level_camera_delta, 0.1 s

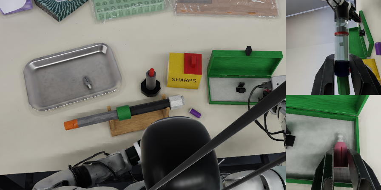R 406 885 500, 1 60 80, 99 -9 6, 16. L 81 808 312, 91 -10 39, 0 97 22, 18. Camera 908, 0 87 48, 100 0 0

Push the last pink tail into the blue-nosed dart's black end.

R498497501500499501484 L500500500500500500482
